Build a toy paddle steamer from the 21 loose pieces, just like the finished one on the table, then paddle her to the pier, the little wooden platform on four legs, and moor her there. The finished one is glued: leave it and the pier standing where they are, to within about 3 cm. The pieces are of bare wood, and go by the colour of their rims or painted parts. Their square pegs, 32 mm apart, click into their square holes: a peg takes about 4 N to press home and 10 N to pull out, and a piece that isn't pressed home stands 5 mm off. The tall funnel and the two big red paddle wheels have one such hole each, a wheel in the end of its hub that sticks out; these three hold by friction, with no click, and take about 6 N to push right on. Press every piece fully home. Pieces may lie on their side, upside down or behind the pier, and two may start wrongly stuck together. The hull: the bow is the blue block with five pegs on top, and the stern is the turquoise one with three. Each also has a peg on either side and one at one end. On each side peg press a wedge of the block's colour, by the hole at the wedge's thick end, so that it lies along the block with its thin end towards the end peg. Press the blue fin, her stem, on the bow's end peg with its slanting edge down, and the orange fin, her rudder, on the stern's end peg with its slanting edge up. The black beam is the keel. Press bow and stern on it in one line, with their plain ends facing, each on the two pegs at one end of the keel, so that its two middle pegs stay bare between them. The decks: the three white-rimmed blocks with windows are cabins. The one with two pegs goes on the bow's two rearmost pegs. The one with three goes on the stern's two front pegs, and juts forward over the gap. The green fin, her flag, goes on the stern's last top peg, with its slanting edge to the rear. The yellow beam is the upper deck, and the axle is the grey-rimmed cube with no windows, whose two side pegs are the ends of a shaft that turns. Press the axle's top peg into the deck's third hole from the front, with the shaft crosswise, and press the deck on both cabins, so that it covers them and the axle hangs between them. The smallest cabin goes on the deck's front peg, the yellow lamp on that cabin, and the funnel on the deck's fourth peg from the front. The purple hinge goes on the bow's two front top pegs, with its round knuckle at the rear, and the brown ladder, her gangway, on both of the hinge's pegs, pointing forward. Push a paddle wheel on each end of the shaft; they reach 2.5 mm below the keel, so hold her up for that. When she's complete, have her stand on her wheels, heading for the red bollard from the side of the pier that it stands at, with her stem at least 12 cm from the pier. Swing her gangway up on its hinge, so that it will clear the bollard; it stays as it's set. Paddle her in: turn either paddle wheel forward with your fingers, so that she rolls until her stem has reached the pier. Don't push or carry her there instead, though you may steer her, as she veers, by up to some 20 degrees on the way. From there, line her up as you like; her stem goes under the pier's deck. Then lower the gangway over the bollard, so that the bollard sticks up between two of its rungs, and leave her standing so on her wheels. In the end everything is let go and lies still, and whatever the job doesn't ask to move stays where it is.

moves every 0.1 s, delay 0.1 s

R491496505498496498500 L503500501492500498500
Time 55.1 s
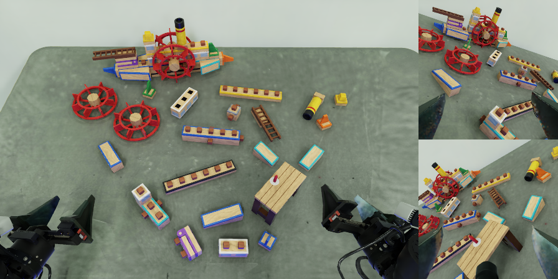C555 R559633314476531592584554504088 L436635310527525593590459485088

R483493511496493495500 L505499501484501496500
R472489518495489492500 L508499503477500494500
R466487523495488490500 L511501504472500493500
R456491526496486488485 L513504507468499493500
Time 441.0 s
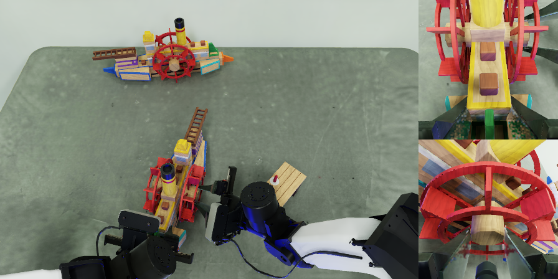C555 R489662326424541550517439577032 L474662306516568572597500478031

R500500500500500500512
R502500504501503499500
R503500505501503499500 L501501499
R502500504
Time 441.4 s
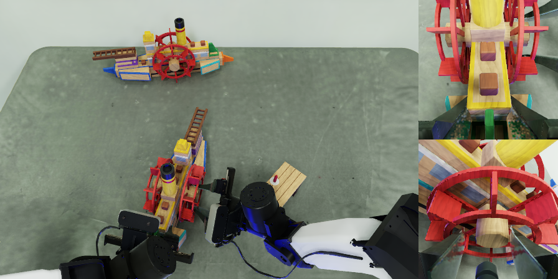C555 R489662325423542548516439578043 L474662306516568572598500478031

R502500503
R507497498
R513494492
R517492490 L500504498503500500490
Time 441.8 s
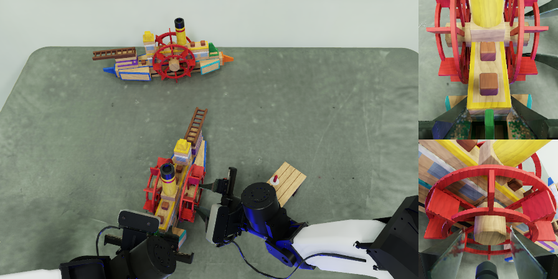C555 R491661324424541549517439577043 L474662306516568572598500478031

R518493489 L499508497506500499490
R515494489 L499509497508500499490
R511495490 L499507498507499499490
R505498494 L499503500505499499490
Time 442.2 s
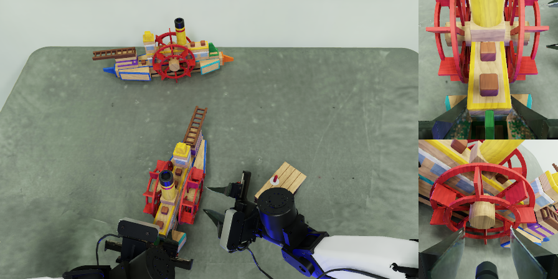C555 R497658321424541550517438577043 L474665305517563576598500478031

R502500498
L499498501
L498498501
L498498501
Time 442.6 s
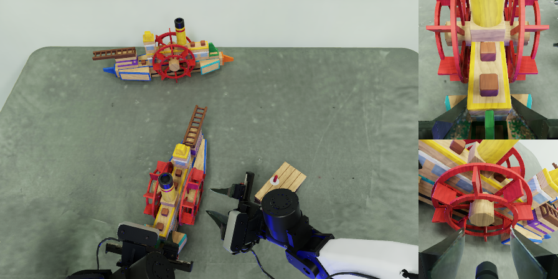C555 R498658320424542550517439577043 L474666305518562577597500478031

L499498501
L499498501
L499498501
L499498502
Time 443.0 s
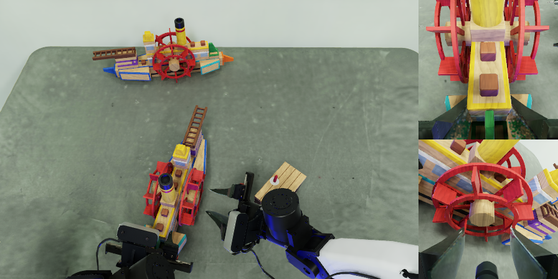C555 R498658320424542549517439577043 L474666304518561577597500478031

L499498502
L499498502
L499498502
L499498502
R506492496 L499498501
R512484493499501501500 L499498501
R522475494495504505506 L499499501
R529472495491507508506
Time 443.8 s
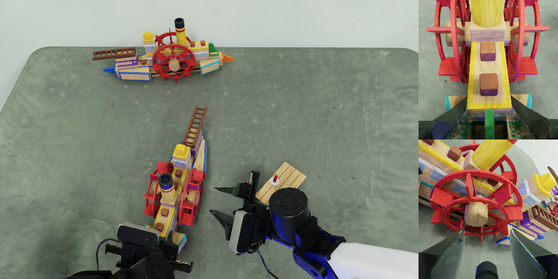C555 R501652319423540550519439577044 L474665305518561577597500478031

R537468496485512515514
R542468496481514520512
R543470492479515523507
R541471488479515524500
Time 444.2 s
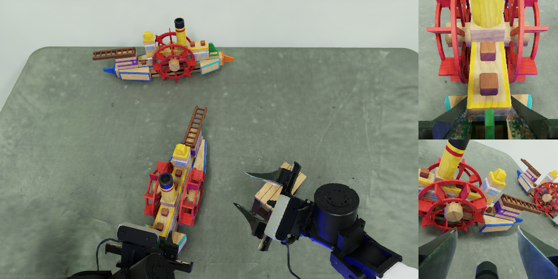C555 R518637318425531558546461580059 L474665305517561577598500478031

R535477485480513522500
R530483484482511520500
R523489484485509517500
R518492486488507514500
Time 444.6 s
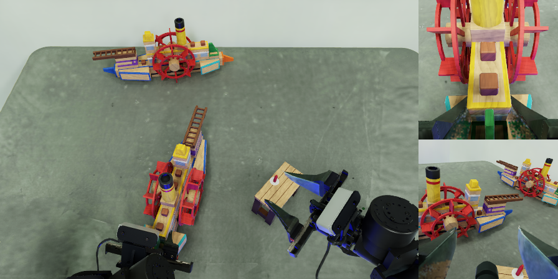C555 R530628313427524565564490576059 L474665305517561577598500478031

R509497492492504508500
R503500497496501504500
hold
hold
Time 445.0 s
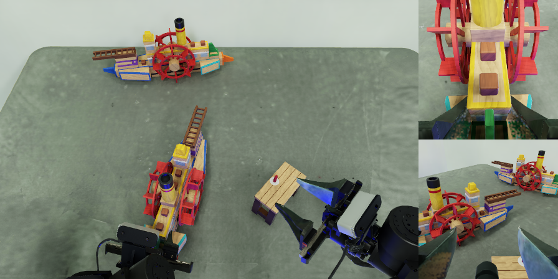C555 R533628311428523565567500574059 L474665305517561577598500478031

hold
hold
hold
hold
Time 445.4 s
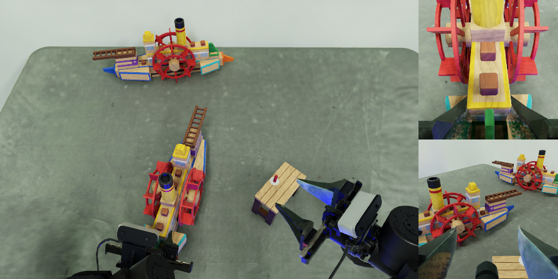C555 R533627311428523565567500574059 L474665305517561578598500478031

L501500503
L503501505
L507501513
L509501519499500499490
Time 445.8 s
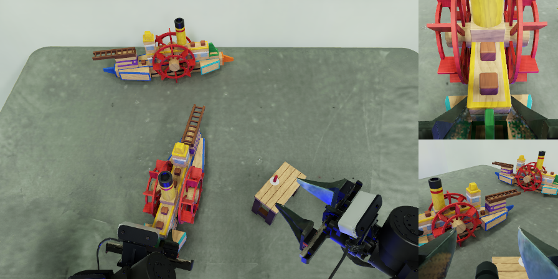C555 R533627311428523565567500574059 L474665307515560579598501481031

L513501526
L516502529498503498490
L517502531498506498490
L517503531497508498490
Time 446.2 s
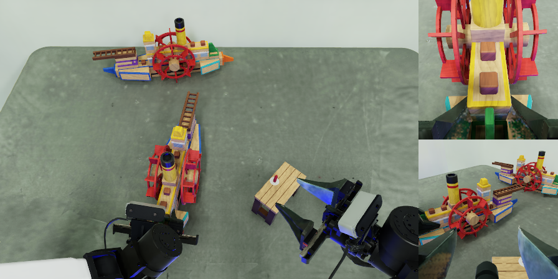C555 R533627311428523565567500574059 L474665320510559580599502486031

L518502530497510499490
L518503530497512499490
L517503529497514499490
L517503529497516498490
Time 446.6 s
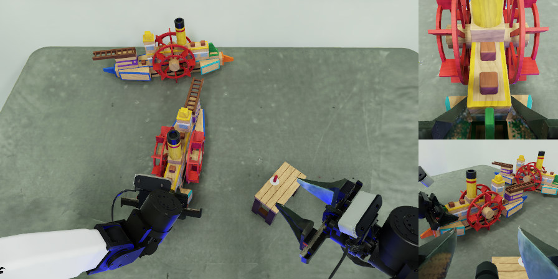C555 R533627311428523565567500574059 L476665334513559580598502483031

L517504527497519498490
L518504526497521498490
L518504523497523498490
L517505521497525498490
